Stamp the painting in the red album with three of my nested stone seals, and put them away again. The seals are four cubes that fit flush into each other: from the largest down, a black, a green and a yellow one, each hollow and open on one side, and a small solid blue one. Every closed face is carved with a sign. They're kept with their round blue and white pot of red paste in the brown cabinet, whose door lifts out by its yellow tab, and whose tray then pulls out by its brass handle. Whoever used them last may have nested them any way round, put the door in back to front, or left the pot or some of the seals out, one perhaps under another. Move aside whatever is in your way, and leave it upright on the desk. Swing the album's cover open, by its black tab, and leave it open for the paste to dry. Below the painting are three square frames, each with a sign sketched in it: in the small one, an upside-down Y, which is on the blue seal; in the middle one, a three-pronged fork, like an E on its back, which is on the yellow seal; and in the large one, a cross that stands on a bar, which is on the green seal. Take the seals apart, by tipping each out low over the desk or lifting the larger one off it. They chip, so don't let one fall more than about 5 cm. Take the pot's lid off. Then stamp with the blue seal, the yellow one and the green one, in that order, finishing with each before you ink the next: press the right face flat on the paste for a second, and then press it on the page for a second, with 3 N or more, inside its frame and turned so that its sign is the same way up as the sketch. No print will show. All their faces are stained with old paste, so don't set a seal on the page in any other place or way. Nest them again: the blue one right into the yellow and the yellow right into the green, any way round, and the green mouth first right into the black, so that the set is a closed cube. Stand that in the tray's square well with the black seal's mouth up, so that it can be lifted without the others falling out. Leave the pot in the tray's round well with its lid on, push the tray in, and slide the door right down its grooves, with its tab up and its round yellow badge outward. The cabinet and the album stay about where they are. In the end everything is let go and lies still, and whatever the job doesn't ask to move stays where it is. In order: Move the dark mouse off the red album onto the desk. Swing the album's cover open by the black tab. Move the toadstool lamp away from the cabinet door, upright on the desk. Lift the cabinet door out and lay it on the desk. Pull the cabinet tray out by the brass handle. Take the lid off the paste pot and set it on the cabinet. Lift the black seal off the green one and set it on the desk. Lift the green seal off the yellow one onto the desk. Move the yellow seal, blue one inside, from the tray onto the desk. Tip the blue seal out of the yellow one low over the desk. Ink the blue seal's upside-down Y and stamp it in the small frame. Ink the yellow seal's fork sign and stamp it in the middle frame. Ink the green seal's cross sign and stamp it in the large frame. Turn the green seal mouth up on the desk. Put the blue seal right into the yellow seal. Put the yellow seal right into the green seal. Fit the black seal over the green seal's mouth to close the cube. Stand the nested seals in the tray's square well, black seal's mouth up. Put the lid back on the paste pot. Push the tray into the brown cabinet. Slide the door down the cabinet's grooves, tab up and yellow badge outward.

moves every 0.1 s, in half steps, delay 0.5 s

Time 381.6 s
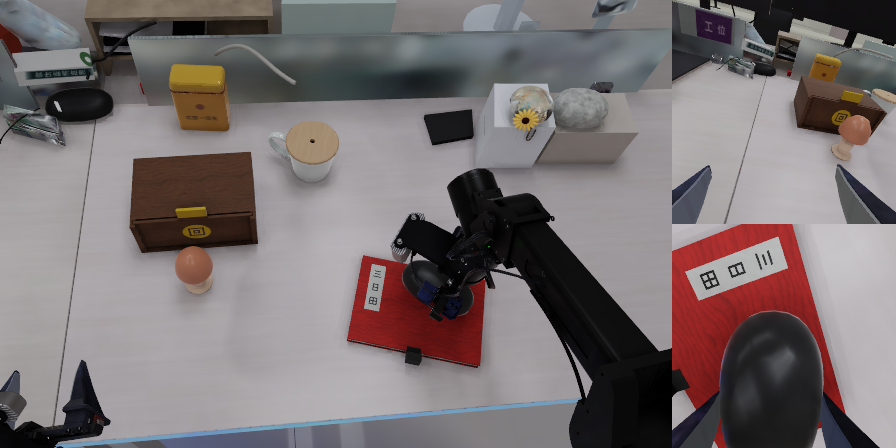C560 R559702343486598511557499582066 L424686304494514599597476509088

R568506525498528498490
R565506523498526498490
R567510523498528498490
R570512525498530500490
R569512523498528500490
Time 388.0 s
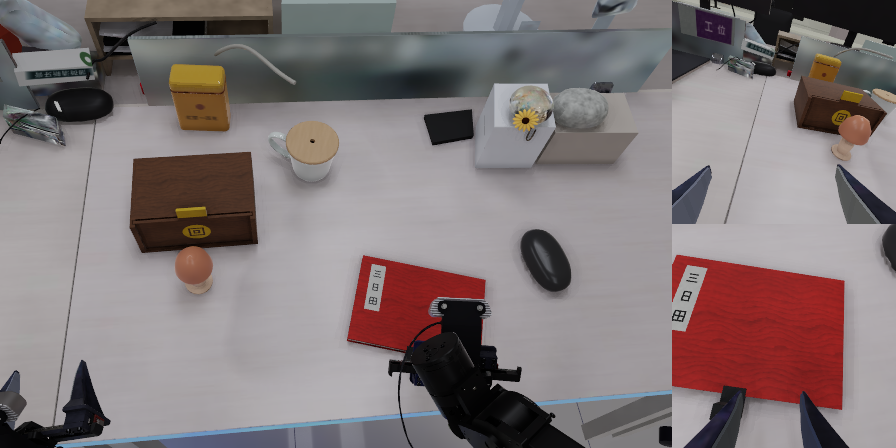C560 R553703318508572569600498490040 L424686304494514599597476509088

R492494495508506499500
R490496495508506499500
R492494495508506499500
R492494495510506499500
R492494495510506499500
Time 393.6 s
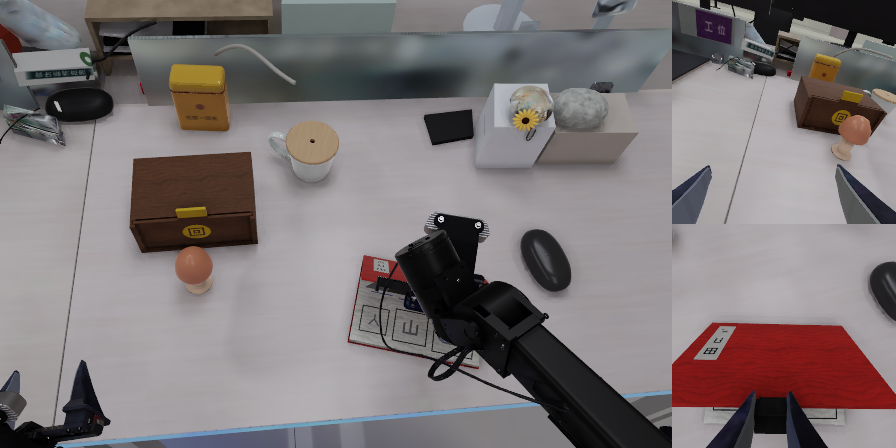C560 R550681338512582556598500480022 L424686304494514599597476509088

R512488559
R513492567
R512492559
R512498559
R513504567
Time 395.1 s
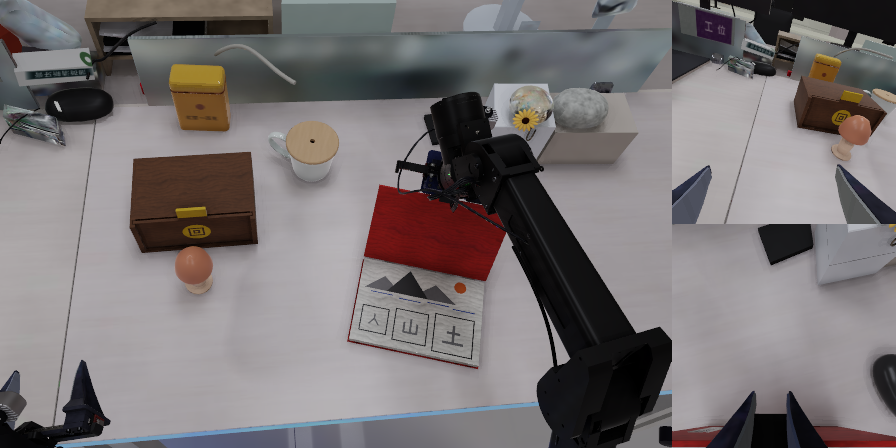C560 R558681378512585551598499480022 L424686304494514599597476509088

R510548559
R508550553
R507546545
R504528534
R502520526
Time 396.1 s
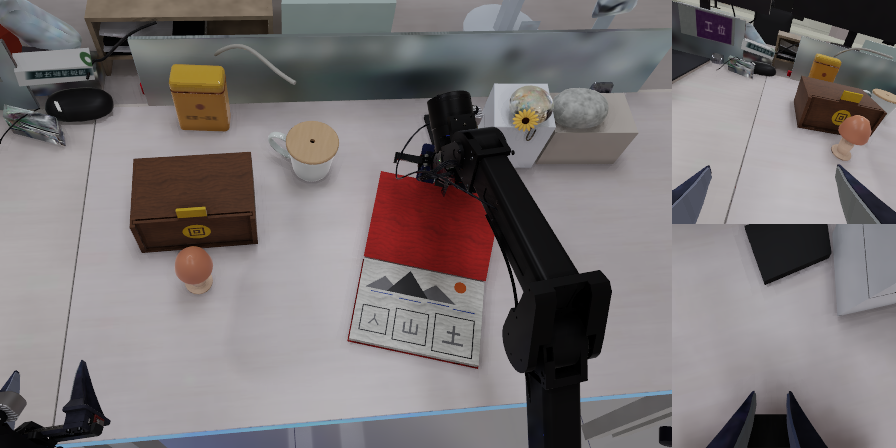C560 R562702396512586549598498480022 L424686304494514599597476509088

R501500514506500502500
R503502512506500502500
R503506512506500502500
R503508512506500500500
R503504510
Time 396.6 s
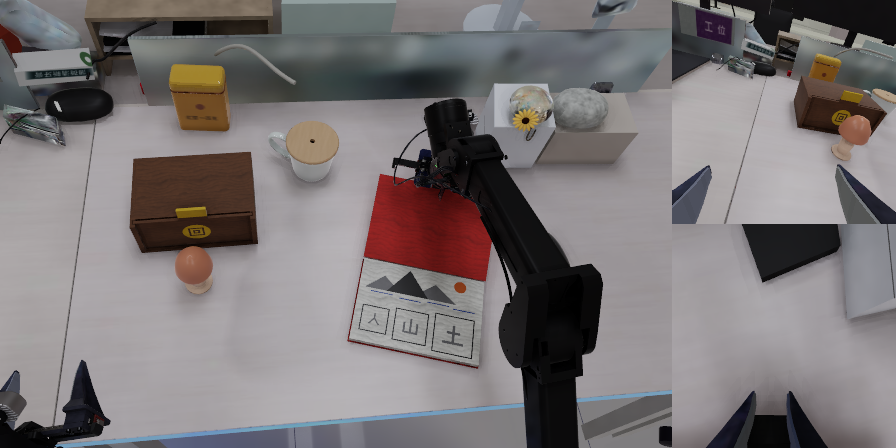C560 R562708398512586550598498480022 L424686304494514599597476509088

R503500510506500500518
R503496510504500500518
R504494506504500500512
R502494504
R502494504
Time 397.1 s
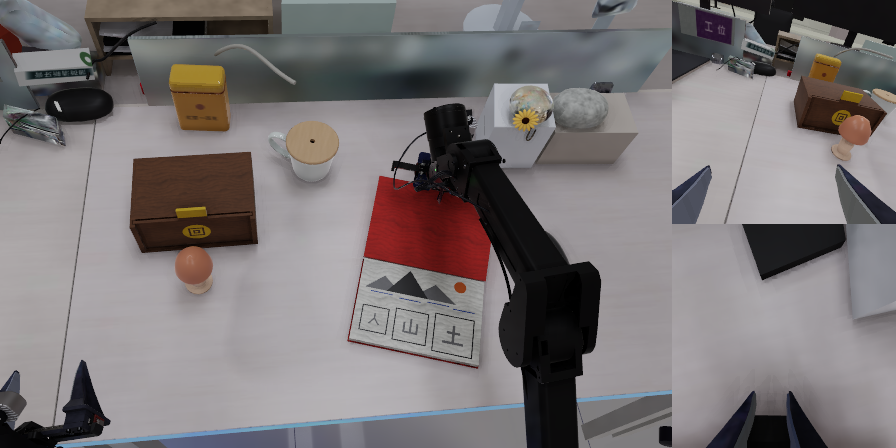C560 R562711398511586550598499480022 L424686304494514599597476509088

R502490504
R502492502
R500492502
R498494502
R498494500
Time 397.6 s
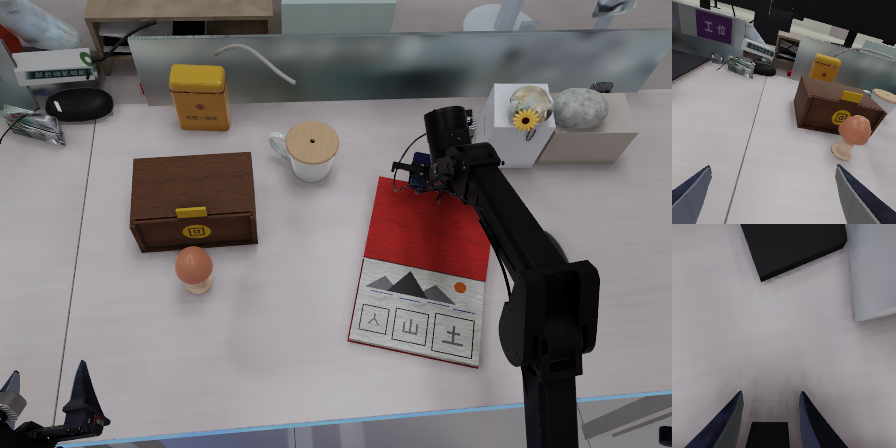C560 R563712399511585551598499480039 L424686304494514599597476509088

R500496500
hold
hold
hold
hold
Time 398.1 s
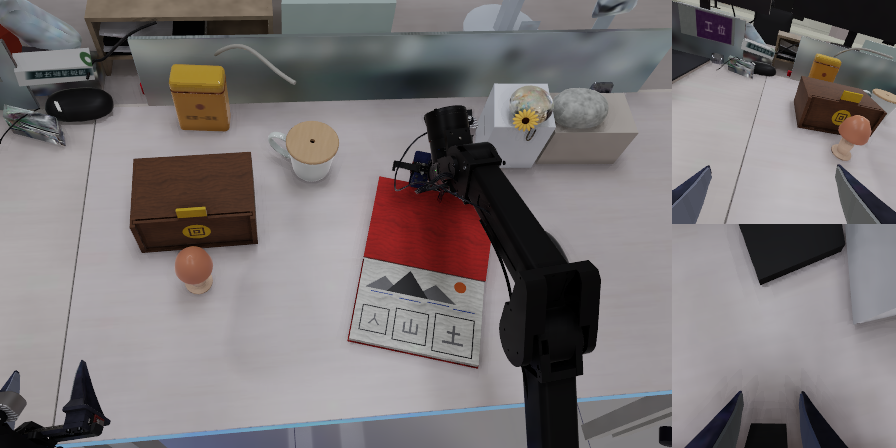C560 R563711399511585552598499480039 L424686304494514599597476509088

R498486496 L499496508494500500500
R497470490 L501492514490500501500
R504448478 L518486527484500501500
R512434471 L533484536480498503500
R510452475 L524488530486496501500
R521476461498500500500 L518490527486494501500
R532490442498498498500 L528496530482496501500
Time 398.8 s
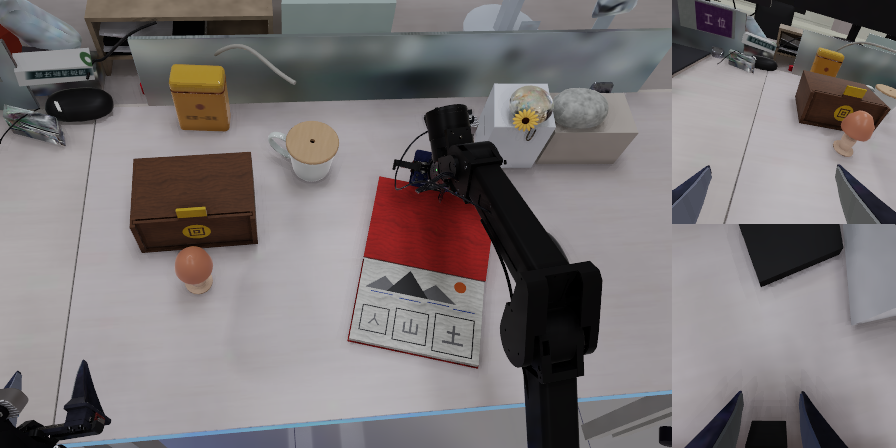C560 R563709399511585552598500480039 L424688305494518598596476511088

R532486446 L532496528482496499500
R529478454506498500500 L528498526482496499500
R528484446506498502500 L528498528480496499500
R530490442 L530498528480496499500
R532486444504498500500 L530500528478496500500
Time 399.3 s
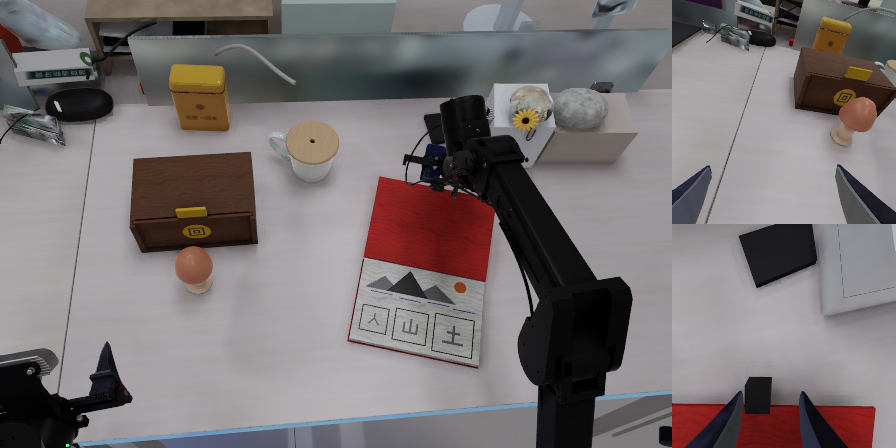C560 R567699389512585552598498480039 L432688312494537593597481514088

R532486442 L530500528476496500500
R530488442504496500500 L528498526478496500500
R532488442 L528498524476496500500
R532490440 L528500526476496500500
R530490442502498502500 L528500524476496500500
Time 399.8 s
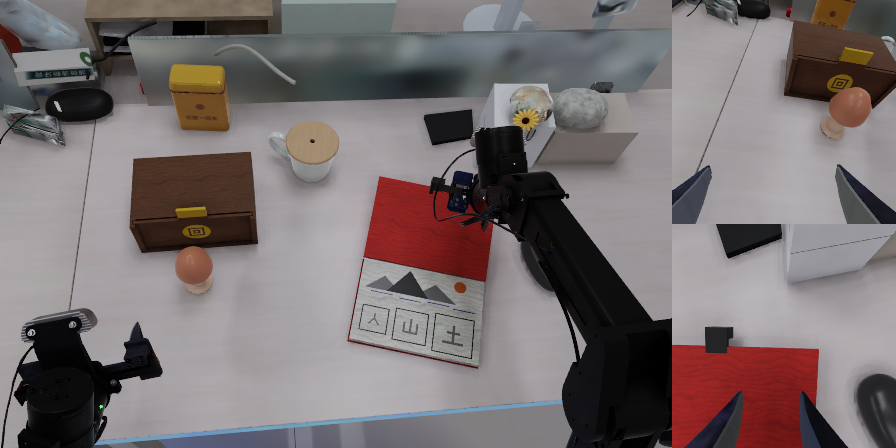C560 R575694376512583555598499480039 L440689319492552585597485519088

R528490442504496500500 L528500524476496500500
R528490438 L528498524476496500500
R528490442 L526500524476498500500
R530492442502498500500 L528500522474498500500
R531494436 L532500522474498500500
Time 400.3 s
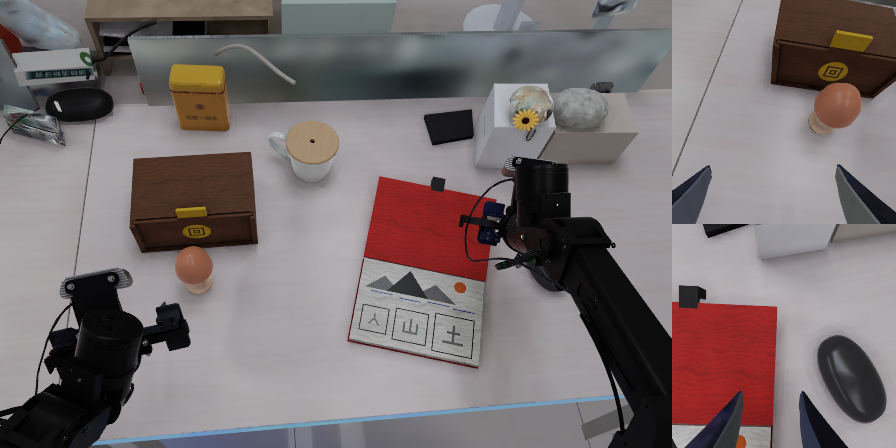C560 R582690362512581557598499481039 L446689325491566574597489522088

R528494438500496502500 L531498520476498500500
R526494440 L530498522474498500500
R527496436500496502500 L530496524474498500500
R525496438 L528498522476498500500
R525494438500496500500 L521496518480498501500
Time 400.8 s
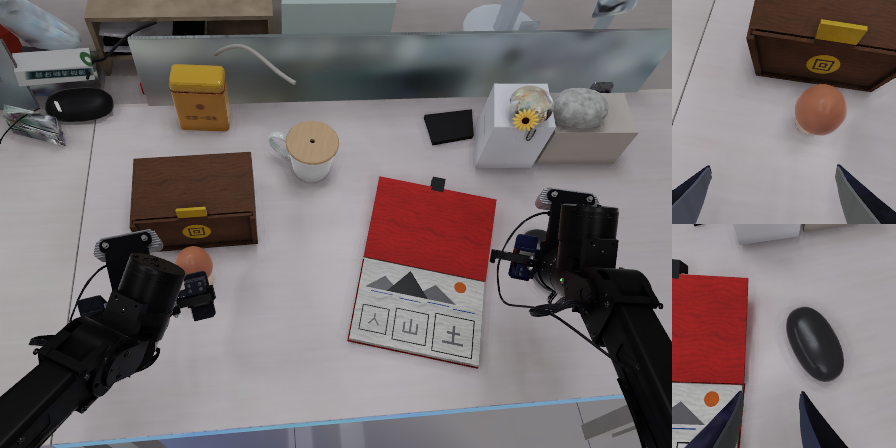C560 R591686347512579560598499482039 L453689332489579560596494526088

R527494438 L517494515484498501500
R526494442498494502500 L513494513488498501500
R524496450498494502500 L506496504492498499500
R519498455498494502500 L502496498
R515498463498494504500 L500494498
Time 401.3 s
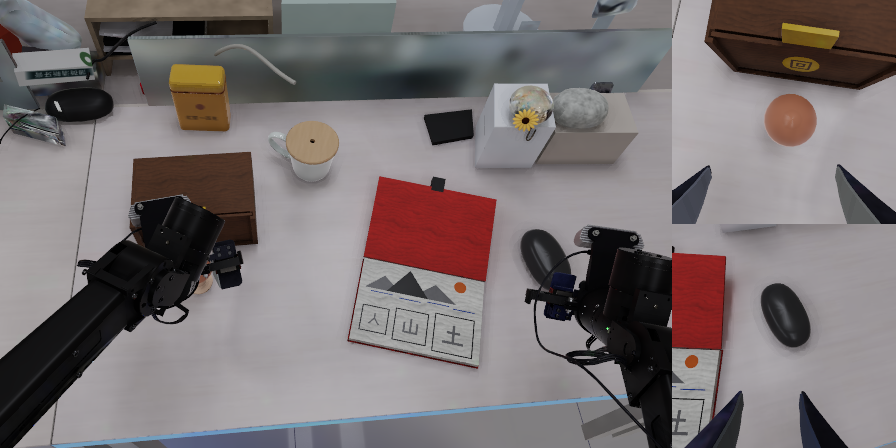C560 R598682332512577563598499482039 L461689339488588545596499527088

R510500471498494504500 L500494500
R508502476498494504500 L500496498
R503502486498496504500 L498494498
R501502490498496504500 L498494498
R501500490 L498496498
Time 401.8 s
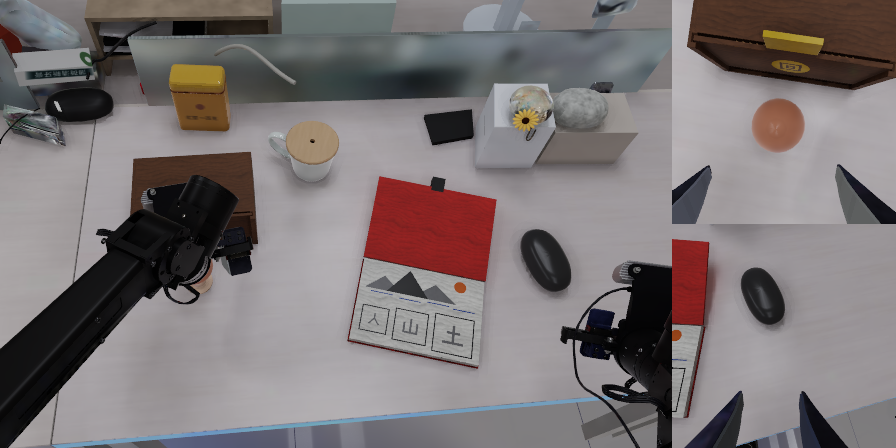C560 R607678319513576564598498482039 L463689342487591540596501528088

R505498490
R503498490
R503498492
R500498494
hold
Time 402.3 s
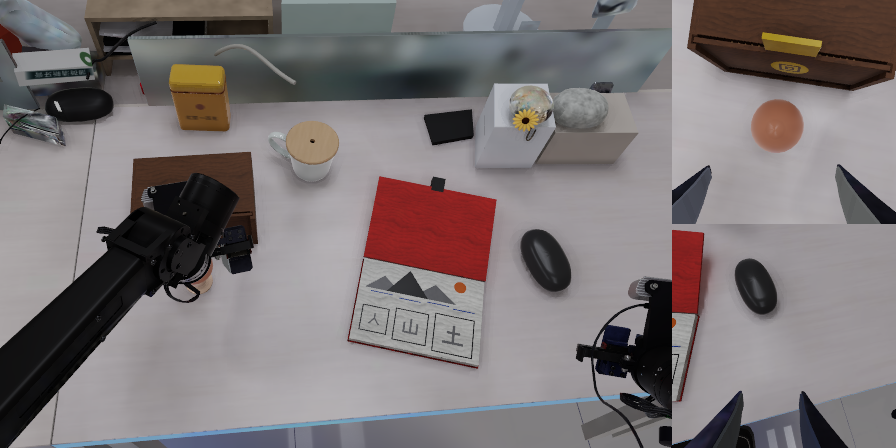C560 R609678315513576564599497483039 L463688342487591539596501528088

R496502502
R496502504
R496502504
R494502504
R494502504
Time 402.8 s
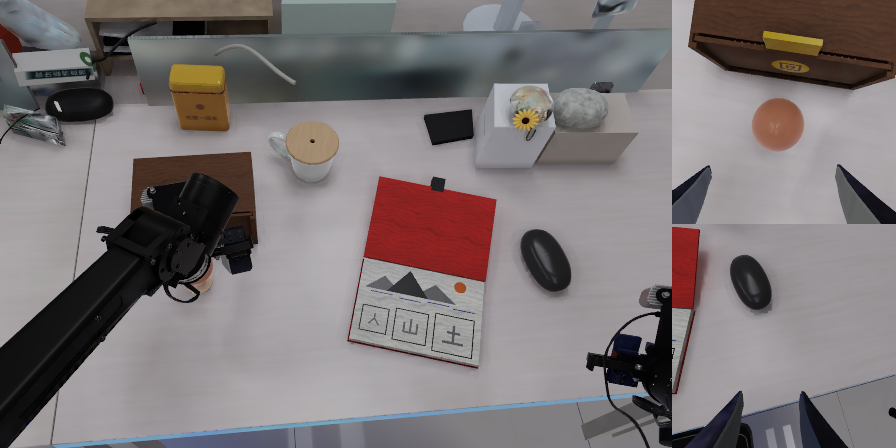C560 R611677312513576564599497484039 L463688342487591539596501528088

R496502502
hold
hold
hold
hold
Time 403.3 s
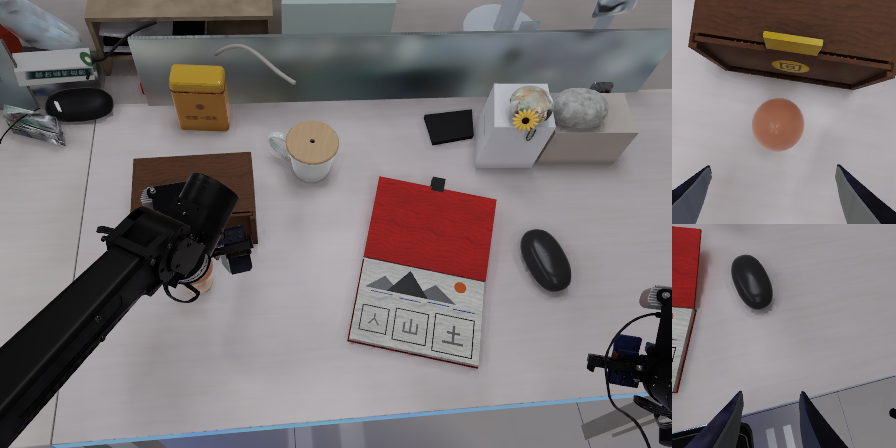C560 R610677312512576564599498484039 L463688342487591539596501528088

L501508508
L501518518
L498540526
L496556530502502500500
L494564528
L494562524
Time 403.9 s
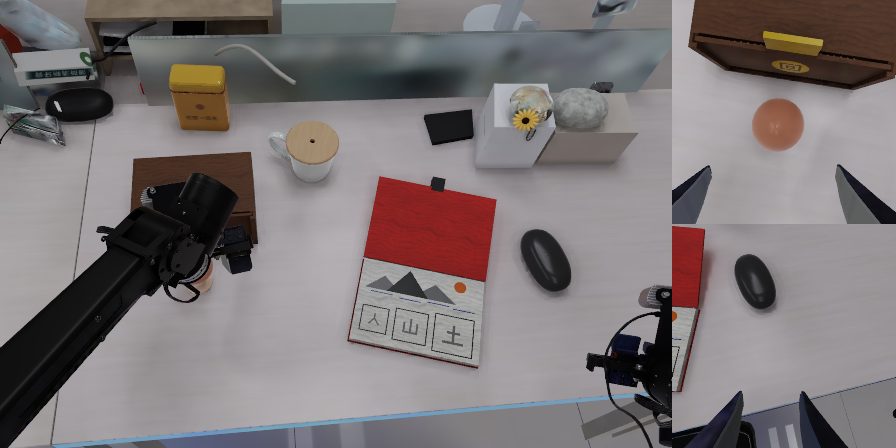C560 R610677312510576564599499485039 L463688342487591539596501528088

L495550520
L495542516
L497528508
L500518502
L500508500
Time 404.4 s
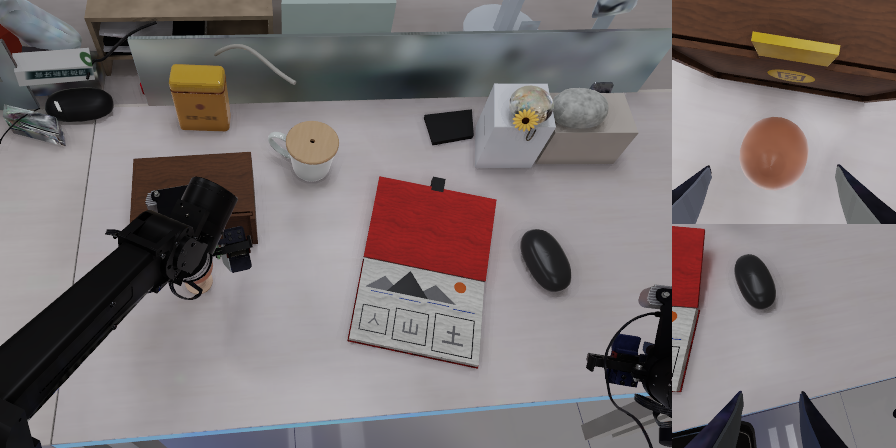C560 R610677312510576564599499485039 L461700348487591539596501529088

L500506500
L500504500502502500460
L500504500502502500460
L500502500500502500460
L500500502500502502460
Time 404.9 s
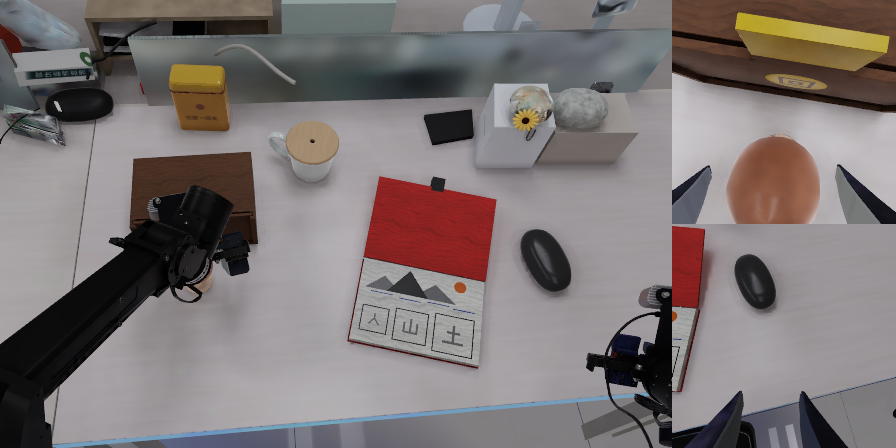C560 R610677312510576564599499485039 L460706349488591539596500529088

L500500500500500500460
L500498500500500500460
L500496500
L498492498
L498476498
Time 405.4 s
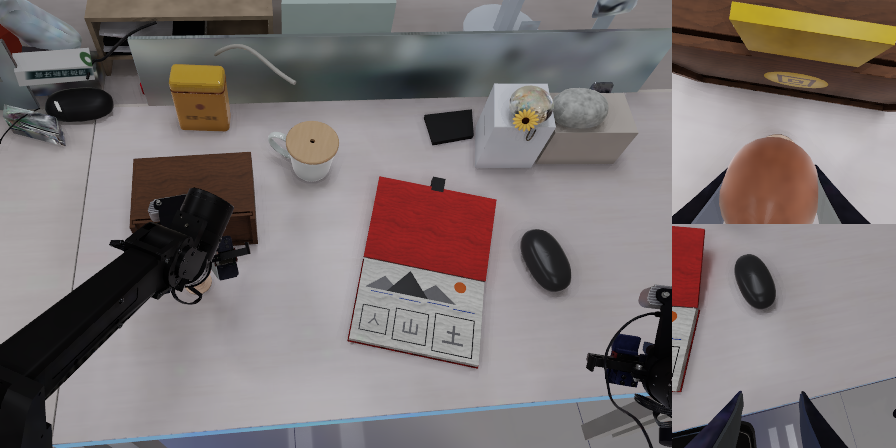C560 R610677312510576564599499485039 L460706349488591540596501528056

L500458498
L502452502
L502458504
L500478500
L500490498
L500494500
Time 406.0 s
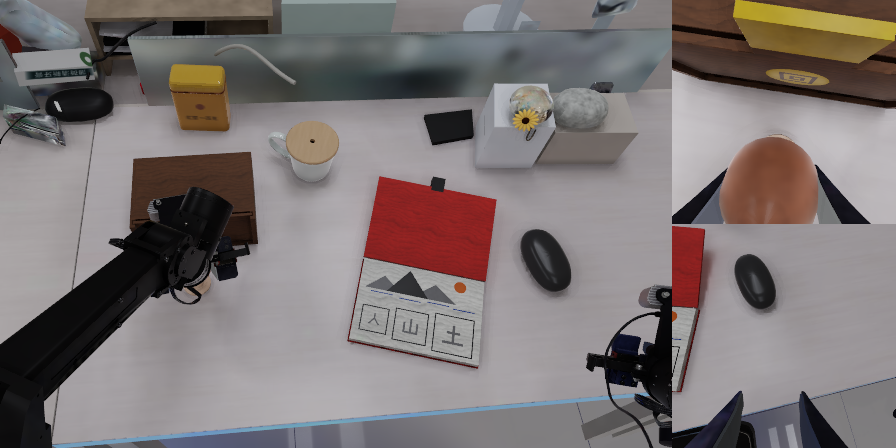C560 R610677312510576564599499485039 L460704349488591539596501528056

L500492502
L500492502
L500494502
L500496500
hold
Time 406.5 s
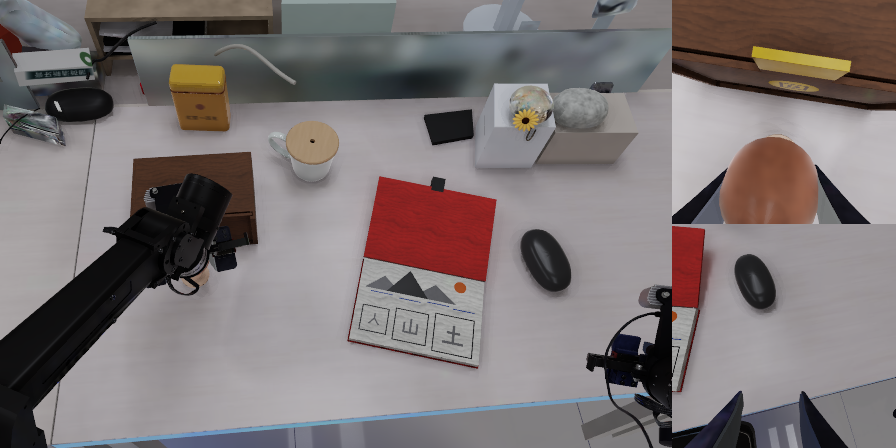C560 R610677312510576564599499485039 L460699349488591539596501528056

hold
L487500489502496500490
L475500478502494500490
L456502465500490502490
L443504458500486502490
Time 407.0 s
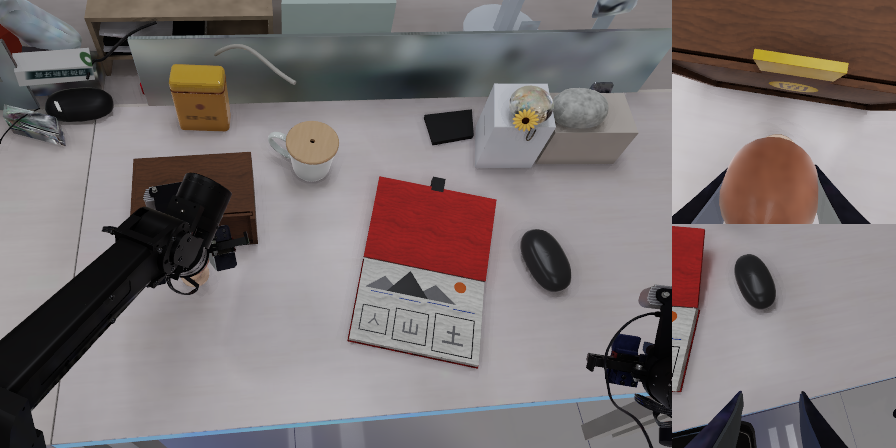C560 R610677312510576564599499485039 L460699349488591539596501528056

L443504456500484502490
L441504460502482500490
L436506463502482500490
L438506468502484500490
L433506481502482500490
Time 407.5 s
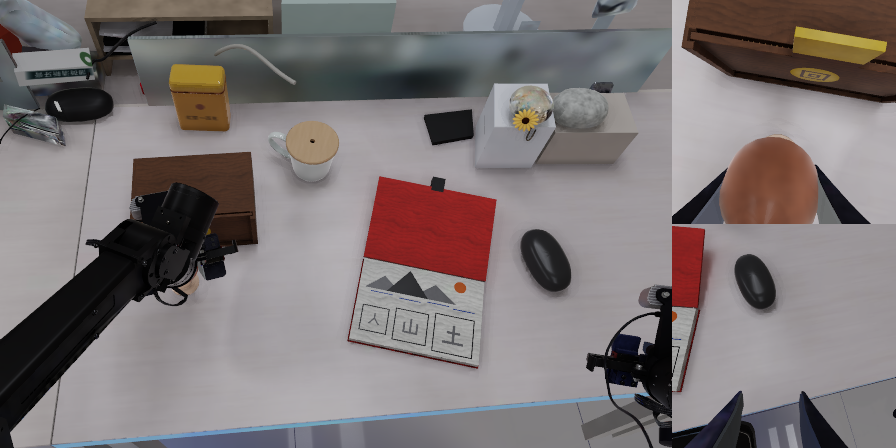C560 R610677312510576564599499485039 L455698344487591539595501531056

L428506495500480500490
L436506499500484500490
L441508514500486500490
L442508530500486500490
L443508538500486500490
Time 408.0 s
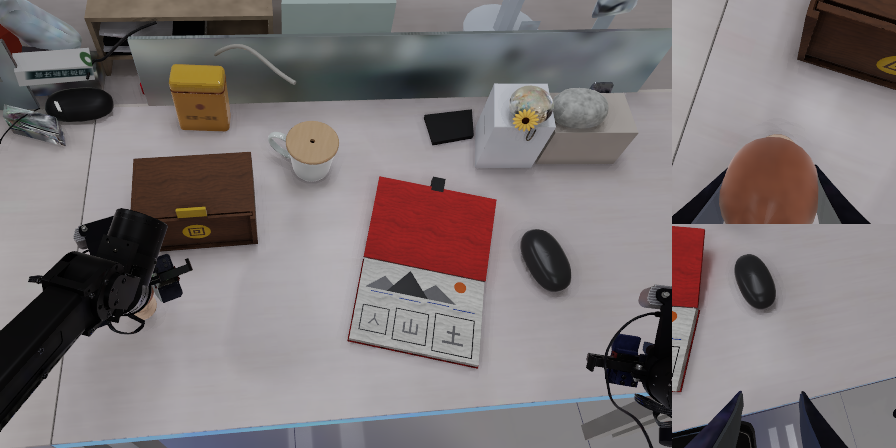C560 R610677312510576564599499485039 L440698334481591537590501545056

L449508546500488500490
L452508555498490500490
L456508553498490498490
L456510553496490498490
L460510555496490500490
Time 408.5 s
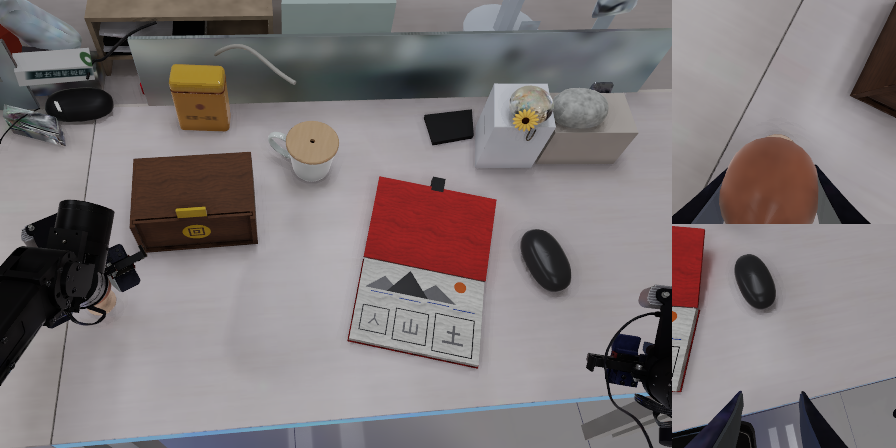C560 R610677312510576564599499485039 L424699338475590535582501558056

L462512557498490500490
L464512558496490500490
L462508559496490500490
L464508558498490500490
L476510532498492500490
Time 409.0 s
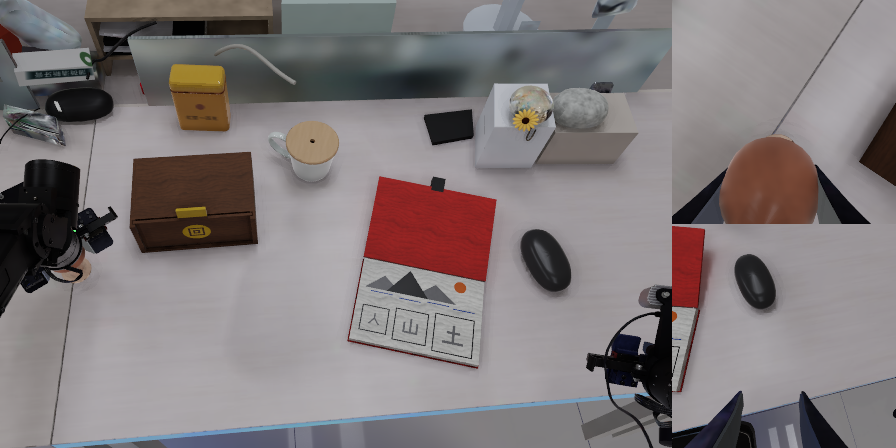C560 R610677312510576564599499485039 L413699352472590533576500565056

L482514529496494500490
L484514531496494500490
L482516533498494500490
L482516523496494500490
L489512511
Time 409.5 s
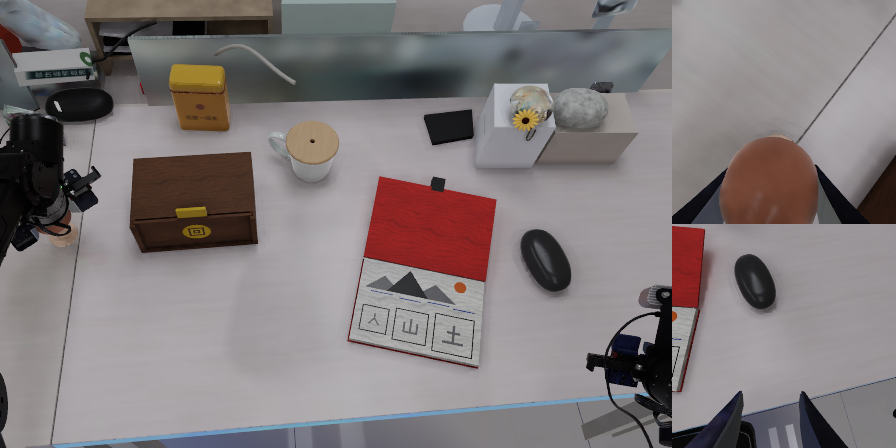C560 R610677312510576564599499485039 L405699366470590531572500570056

L494518504
L496522502
L496524506
L496522506
L496522502
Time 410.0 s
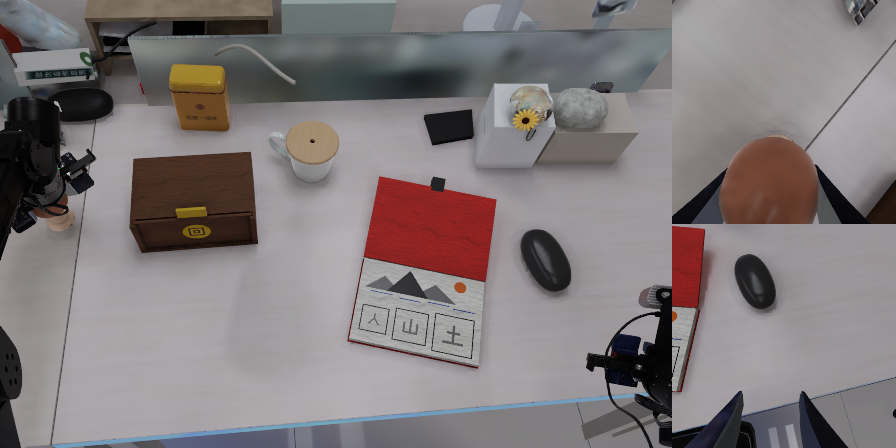C560 R610677312510576564599499485039 L402701373470591529570500572056

L496522500
L498518498
L498510500
L498510500
L498508498
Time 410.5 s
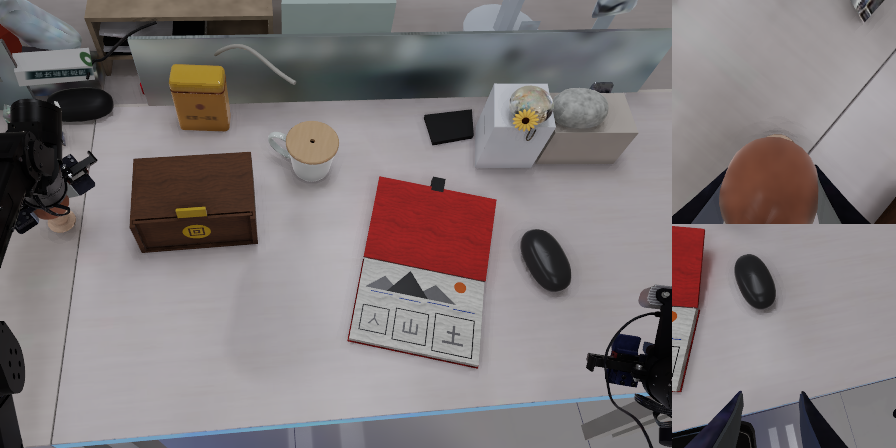C560 R610677312510576564599499485039 L402704374470591529570500572056

L496506500
L496504500
L498502500
L498504500500498500533
L496504500500498500533
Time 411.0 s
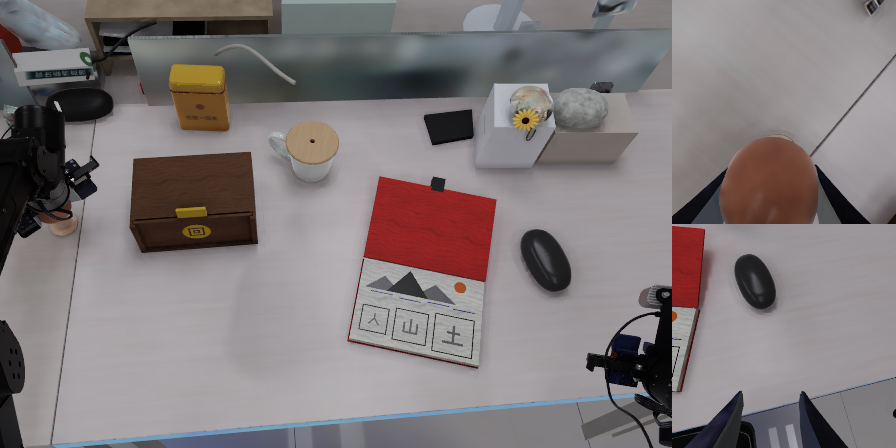C560 R610677312510576564599499485039 L402706373470591528570501572056

L498502500500500502528
L500504498500500500508
L500504496
hold
hold
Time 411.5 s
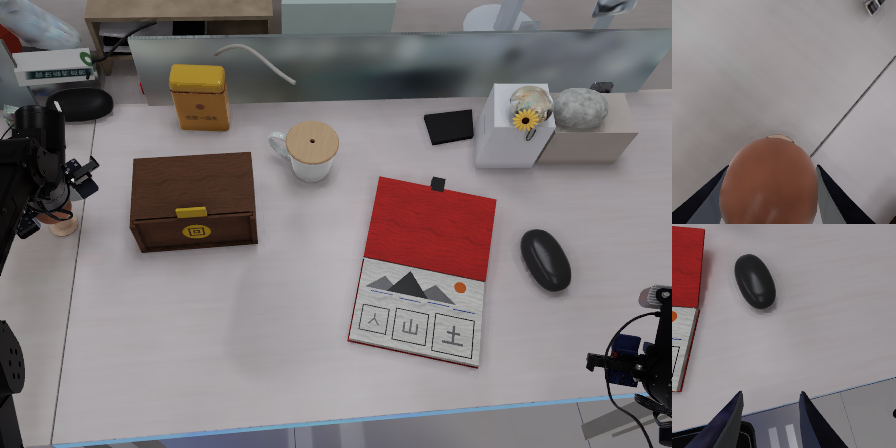C560 R610677312510576564599499485039 L402706373470591528569501572080

hold
hold
hold
hold
L507484490
